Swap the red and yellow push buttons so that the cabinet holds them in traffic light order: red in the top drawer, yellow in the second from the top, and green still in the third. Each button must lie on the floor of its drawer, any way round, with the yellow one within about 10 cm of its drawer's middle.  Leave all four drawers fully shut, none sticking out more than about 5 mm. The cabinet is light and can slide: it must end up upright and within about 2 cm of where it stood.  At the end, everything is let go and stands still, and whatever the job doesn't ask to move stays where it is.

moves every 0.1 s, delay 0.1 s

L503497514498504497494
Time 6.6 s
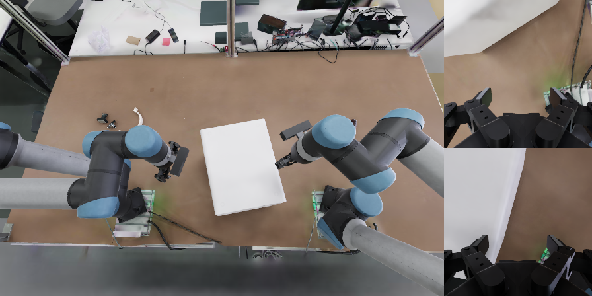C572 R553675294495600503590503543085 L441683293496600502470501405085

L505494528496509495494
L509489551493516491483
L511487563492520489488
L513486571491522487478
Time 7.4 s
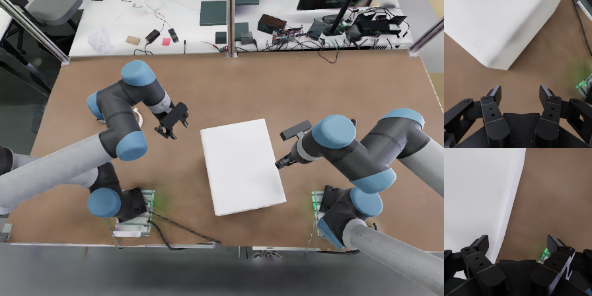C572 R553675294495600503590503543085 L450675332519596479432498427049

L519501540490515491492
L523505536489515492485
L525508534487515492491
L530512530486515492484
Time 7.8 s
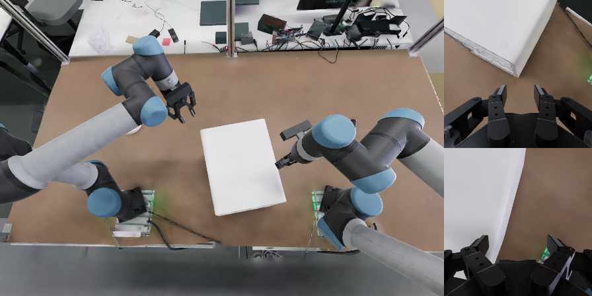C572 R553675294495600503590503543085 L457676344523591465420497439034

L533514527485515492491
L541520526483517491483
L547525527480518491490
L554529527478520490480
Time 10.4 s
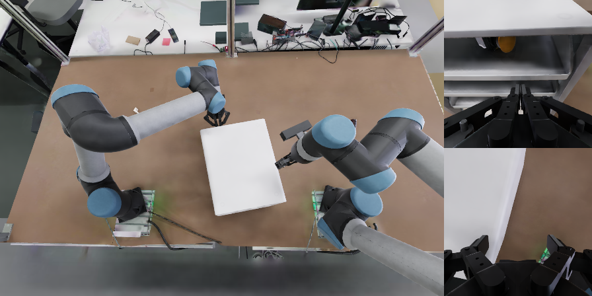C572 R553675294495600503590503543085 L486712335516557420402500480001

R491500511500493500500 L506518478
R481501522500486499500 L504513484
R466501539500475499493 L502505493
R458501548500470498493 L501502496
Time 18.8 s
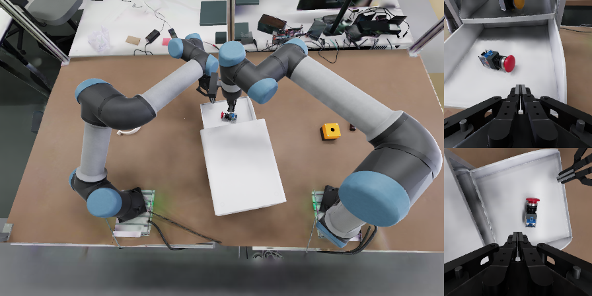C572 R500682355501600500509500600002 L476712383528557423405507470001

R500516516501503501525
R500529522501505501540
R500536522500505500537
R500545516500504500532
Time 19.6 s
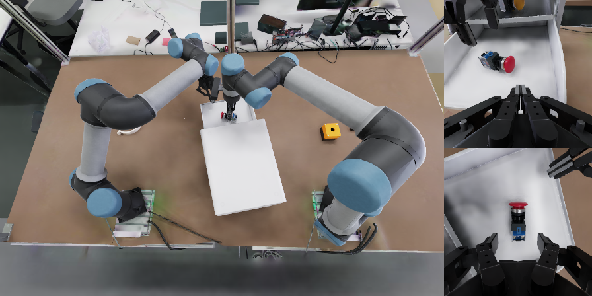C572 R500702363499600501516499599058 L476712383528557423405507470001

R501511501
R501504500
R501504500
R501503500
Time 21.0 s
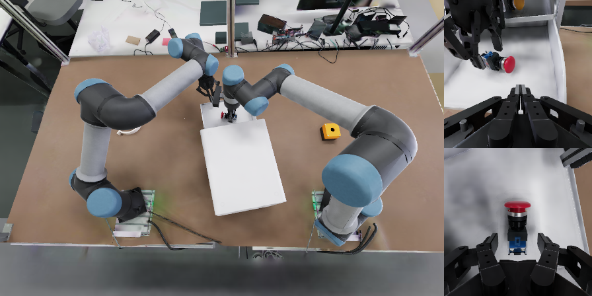C572 R500717364499600500515500599058 L476712383528557423405507470001

R500510500
R500504500
hold
hold
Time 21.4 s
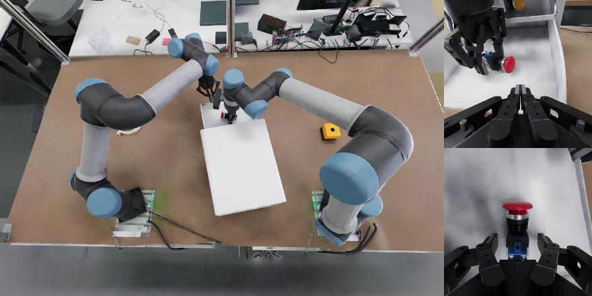C572 R500719364499600500515500599058 L476712383528557423405507470001

R500499500500500500460
R500499500500500500460
R500499500500500500460
R500499500500500500460
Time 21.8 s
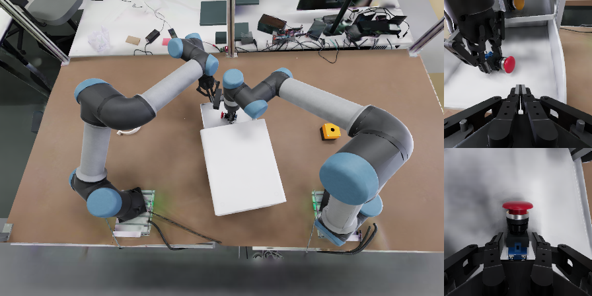C572 R500719364499600500515500599027 L476712383528557423405507470001

R500499500500500500473
R500499500500500500473
R500483500500500500473
R500468500
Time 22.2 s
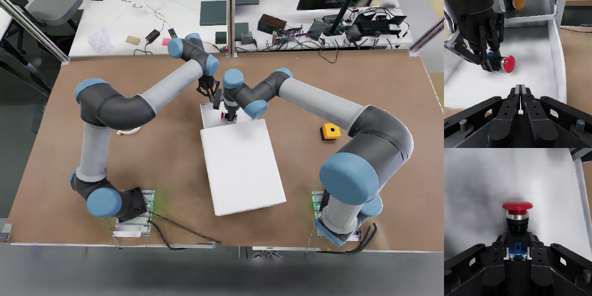C572 R500718364500600500515500599027 L476712383528557423405507470001

R500443500
R500430500
R500425491
R500430483
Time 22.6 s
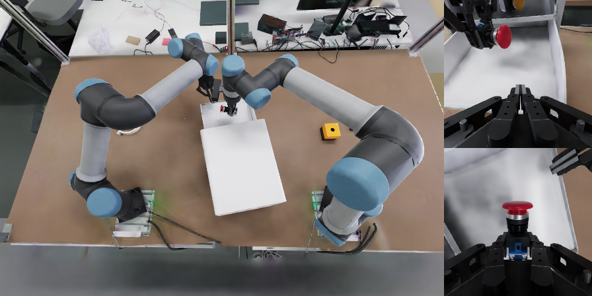C572 R500697363500600500515500599027 L476712383528557423405507470001

R501442471
R501450467
R506468458
R509479453
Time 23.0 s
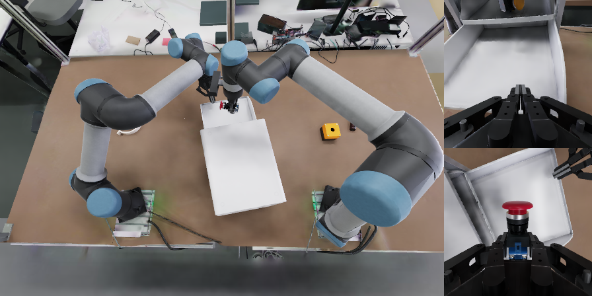C572 R502679350500600500515500599027 L476712383528557423405507470001

R515491439
R517495430
R520498424
R520498425
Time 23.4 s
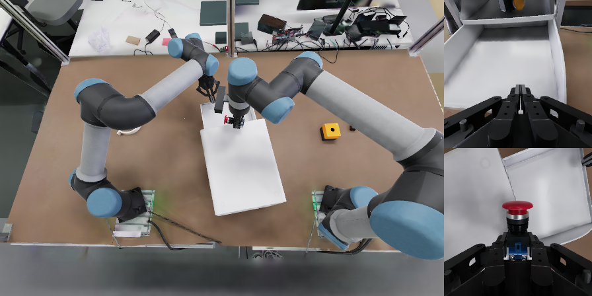C572 R509677326500600500515500599027 L476712383528557423405507470001

R516498441
R511498455
R505499479 L503494487500502501499
R502500490 L505487475500503502499
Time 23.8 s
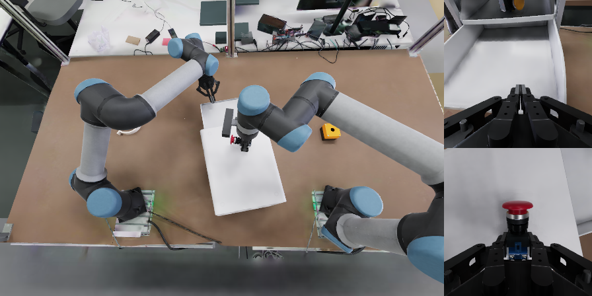C572 R513677311500600500515500599027 L477712382528557422405507470001

L509476454499506504499
L511471444499508505499
L513467434499507505499
L512467434500505503499
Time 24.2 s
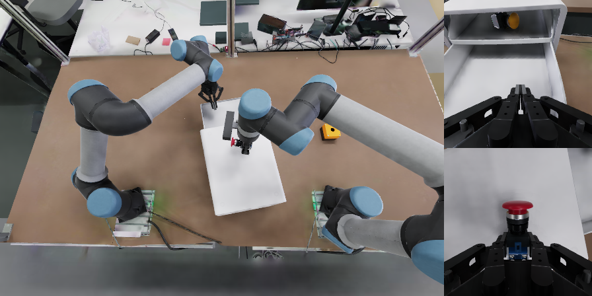C572 R513677311499600500515500599027 L481702364518557420402501479001

L511468437
L511471442
L509487451
L508501458
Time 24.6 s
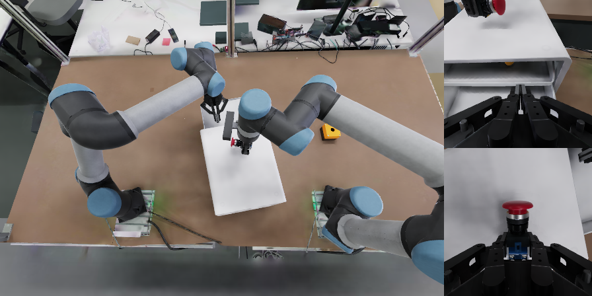C572 R513677311499600500515500599027 L485693340516557420402501481001

L506515468
L505519474
L503518482
L502514488
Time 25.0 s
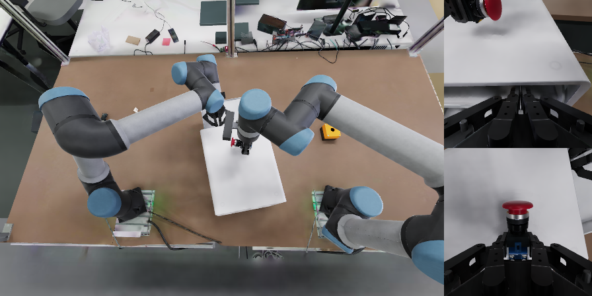C572 R513677311499600500515500599027 L487698331516557420402500481001

L501507494
L500503498
hold
hold
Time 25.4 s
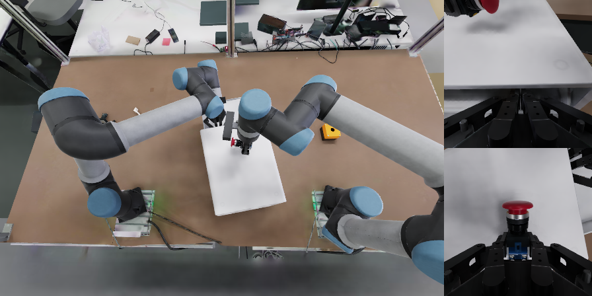C572 R513677311499600500515500599027 L487700330516557420402500481001

L499501509
L497502517
L495502530
L493503537
R495500512 L492503551
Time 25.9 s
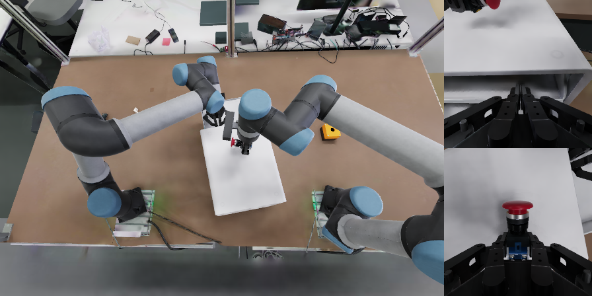C572 R513677311499600500515500599027 L486699339516557420402501481001

R490500524 L490504560
R484500539 L489504566500499500499
R482500545 L488504566500498499499
R481500550 L488504566501495497499
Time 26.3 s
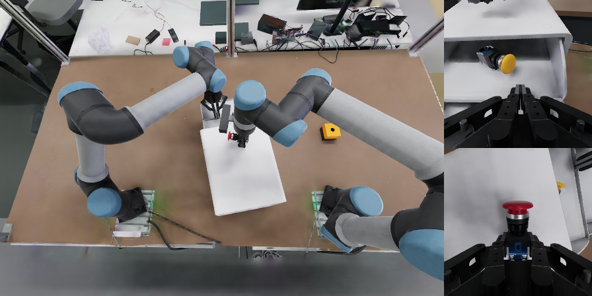C572 R508677322499600500515500599027 L482699360517557420402502480001

R481501550 L487504566501493495499
R481501550 L488505561501492495499
R481501549 L489505556500493496499
R484501542 L492505541500494498499
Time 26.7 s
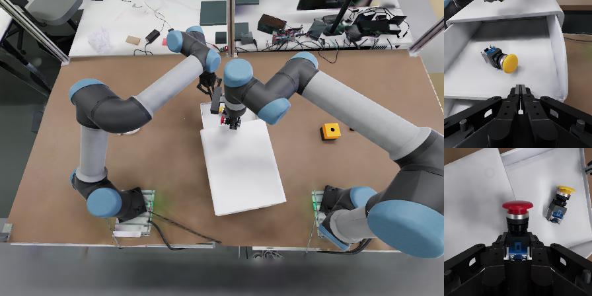C572 R500677341499600501515500599027 L478699383529557423405508471001

R487501534 L494505529500496498499
R494501519 L495497516
R498501510 L496489513
R501501502 L492490517500498499499
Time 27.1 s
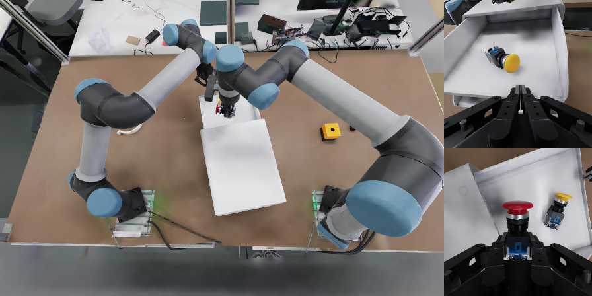C572 R498677347499600501515500599027 L476696390532557424406510468001

R500500502 L487497523500496498499
R500500502 L487511522500496498499
L491519516
L496526508
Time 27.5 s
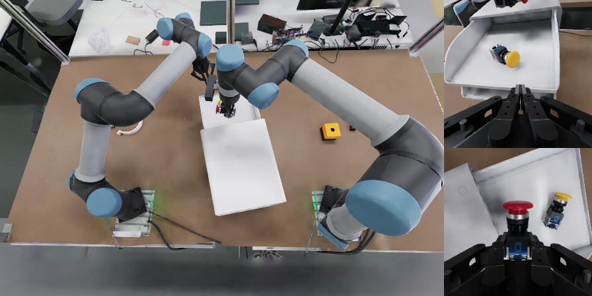C572 R498677348499600500515500599027 L473698396536557426407513465001

L497526504
L498519502
L498511502
L498506502
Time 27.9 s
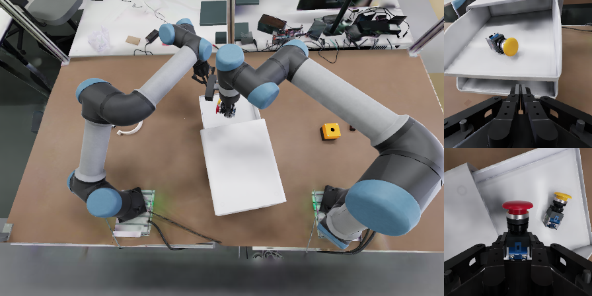C572 R498677348499600500515500599027 L473703396536557426407513465001

L498505501
L498505501
L499503501
L499502501
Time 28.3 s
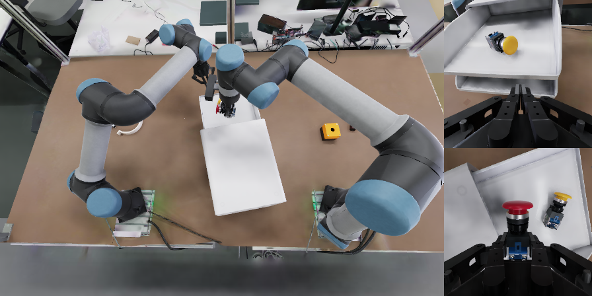C572 R498677348499600500515500599027 L473704396536556425407512465001

hold
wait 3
R491507505500506500490
R481513510500512500490
R471522516500519500490
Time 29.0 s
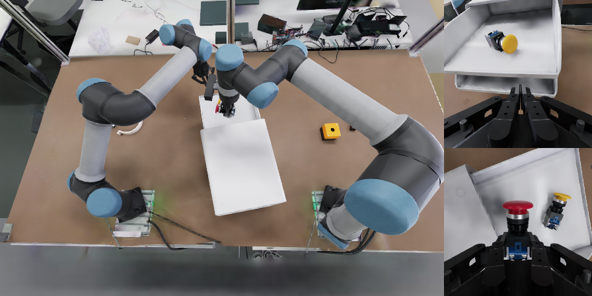C572 R495679349500600500521500598027 L472704396536556425407512465001

R467526518500521500490
R475534513501516500490
R484540507501509500490
R495537501
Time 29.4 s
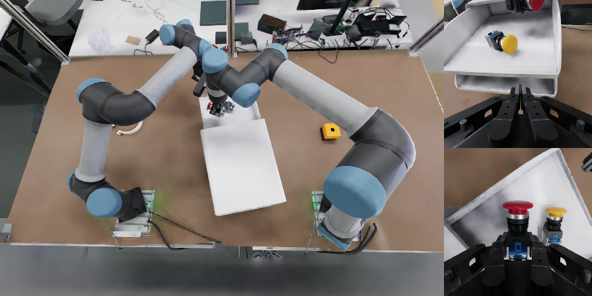C572 R486690354500600501540499592027 L472704396536556425407512465001

R497531500
R499523499
R499520498
R499512498
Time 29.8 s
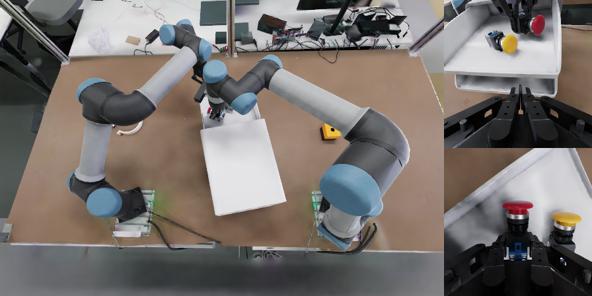C572 R485699355499600501541499591027 L472704396536556425407512465001

R500507498
R500503498500500500519
R500502498500500500519
R500501498500500500519
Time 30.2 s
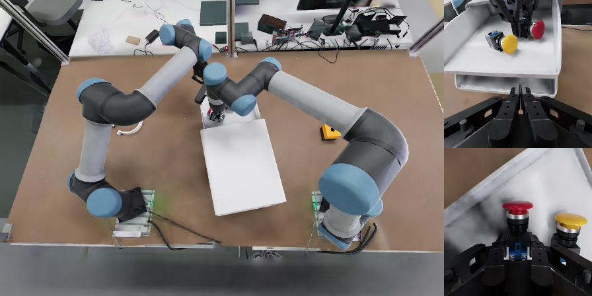C572 R485701355499600501541499591034 L472704396536556425407512465001

R500501498500500500512
hold
hold
hold
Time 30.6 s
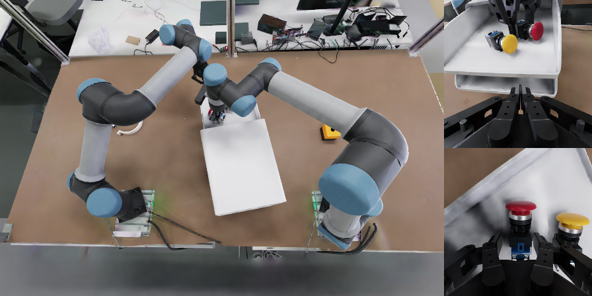C572 R485701354500600501541499591046 L472704396536556425407512465001

hold
R500484500
R500470500
R503462504
R506466508
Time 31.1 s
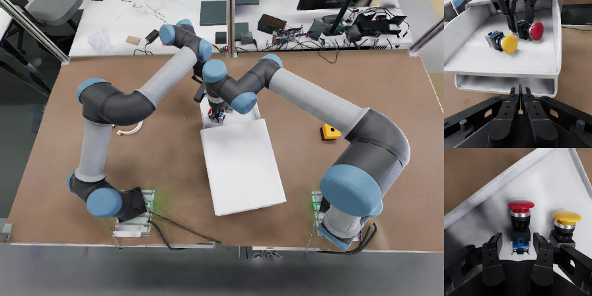C572 R486694354500600501541500591046 L472704396536556425407512465002

R518478523500500500508
R528488535500500500508
R530496538500500500511
R525497531
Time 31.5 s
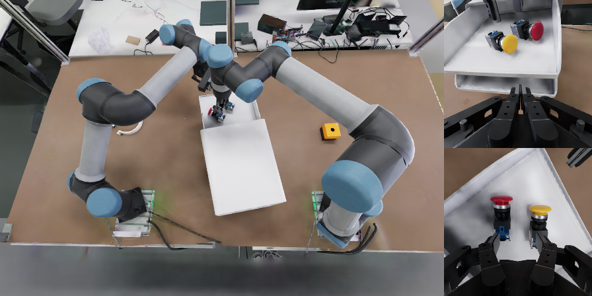C572 R493689364500600501541500591054 L472704396536556425407512465001

R514499517
R507499508
R501499502
R501499501
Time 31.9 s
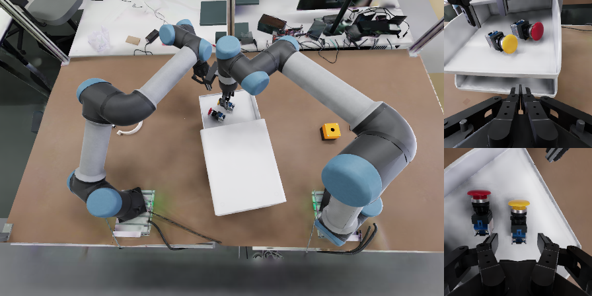C572 R497688369500600501541500591058 L472704396536556425407512465001

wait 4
R501511501
R501524501
R501531501
R500531501
R500525501
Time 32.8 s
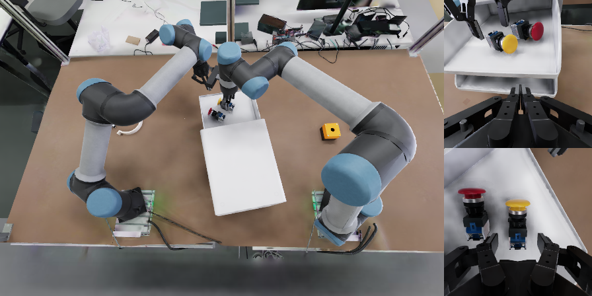C572 R497696369499600501541499591058 L472704396536556425407512465001

R500522500
R500514500
R500509500
R500505500
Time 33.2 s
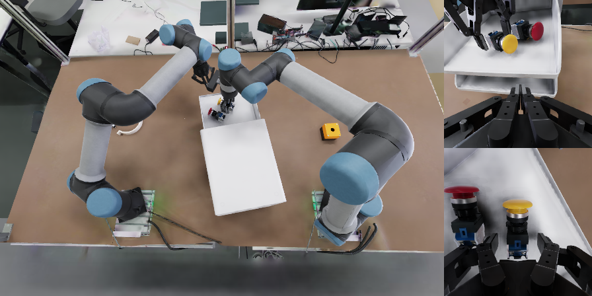C572 R497701369499600501541499591058 L472704396536556425407512465001

R500504500
R500503500500499500460
R500501500500499500460
R500500500500499500460
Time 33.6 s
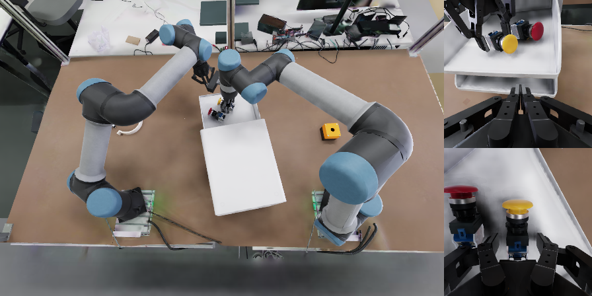C572 R497702369500600501540499592041 L472704396536556425407512465001

R500499500500500500460
R500499500500500500473
R500499501500500500473
R500485500500500500473
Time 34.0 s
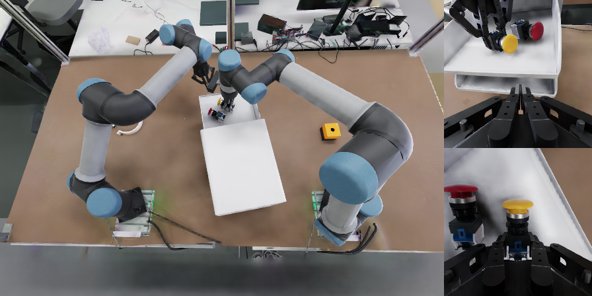C572 R497702369500600501540500592027 L472704396536556425407512465002

R500471500
R500458495
R501454489
R503455473
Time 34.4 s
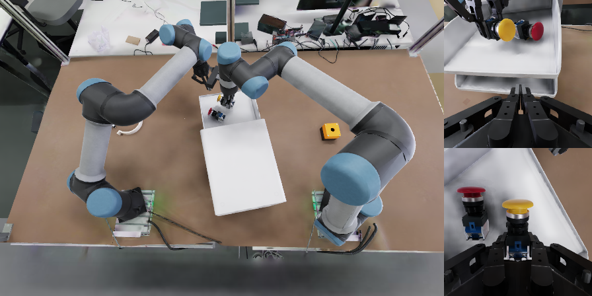C572 R497691368500600500540500591027 L472704396536556425407512465001

R504458460
R507467448
R510474445
R516485438 L502500491500501501499
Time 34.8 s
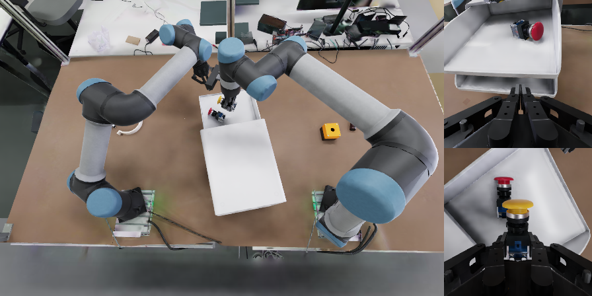C572 R501678350500600500540500591027 L472704396535556425407512465001

R519492433 L504500481499502502499
R521498430 L506500469499504503499
R520498430 L507498464500505503499
R516498445 L509497452500507504499
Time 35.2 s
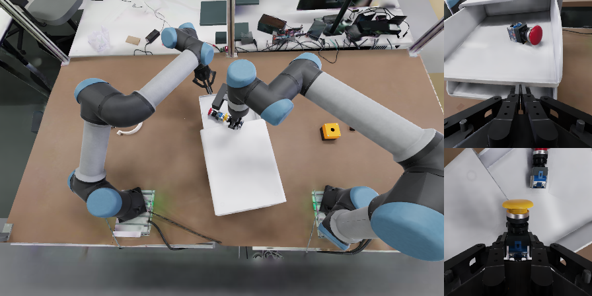C572 R507677329500600500540500591027 L474705388531556423406509468001

R513498459 L511497443500508505499
R506498480 L512496435499509505499
R503498490 L512496435499508505499
R500499498 L511496436499506504499
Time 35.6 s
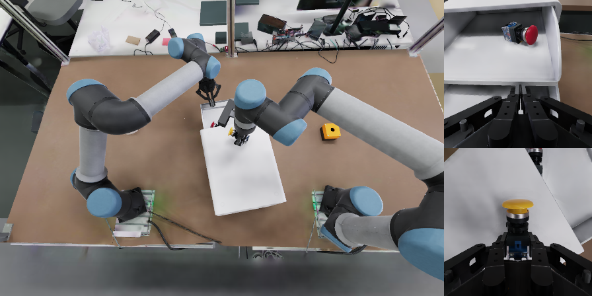C572 R510677319500600500540500591027 L478705367520557420403502478001

L511496436500504502499
L511496439
L511496441
L508496455
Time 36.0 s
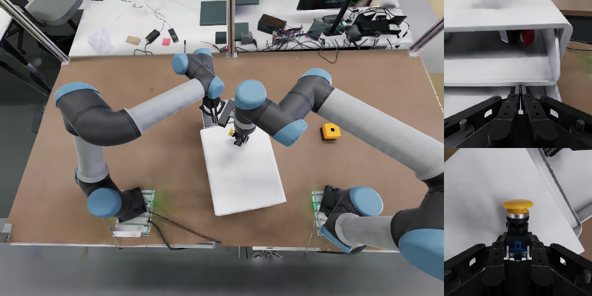C572 R510677318500600501540500592027 L482705346516557419402500481002

L506496465
L503497483
L502497491
L501497498
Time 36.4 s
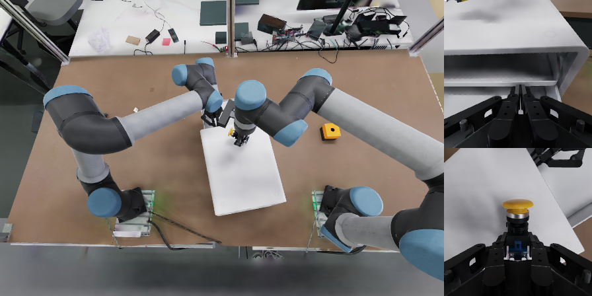C572 R510677318500600501540499592027 L483704338516557420402500481001

L500497498
L500497498
L501497498
L501498498
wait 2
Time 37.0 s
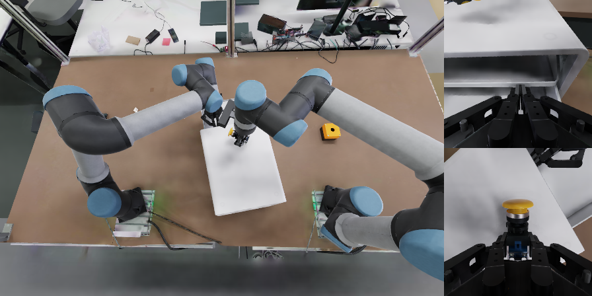C572 R510677318500600501540499592027 L483704337516557420402500481001

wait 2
L498501513
L495502526
R496500515 L491504548
R492499530 L489506560
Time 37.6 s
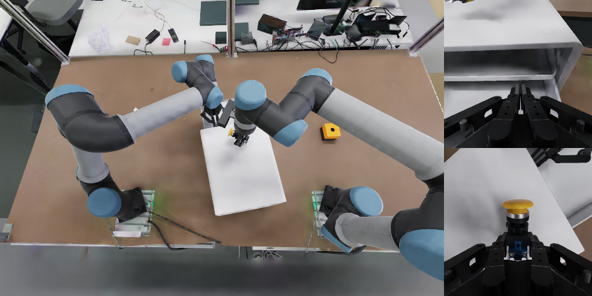C572 R510677319500600501540499592027 L482704345516557420402501481001

R485499555 L487508570500497499499
R481499567 L486508571501495498499
R479501575 L485509572501492496499
R481502572 L486509572501492494499
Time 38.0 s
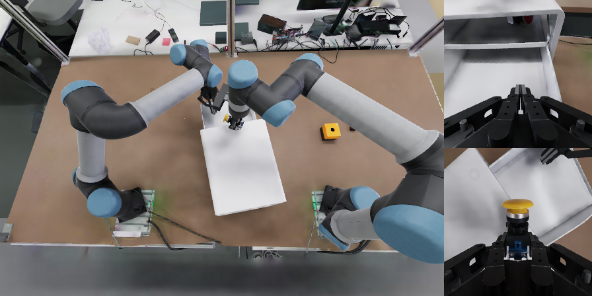C572 R503677343499600501540499592027 L477705373523558422403505475001

R485512559 L486514566500491494499
R489522547 L487518561500492495499
R494543530 L490527543500494497499
R496556523 L493534530501496498499
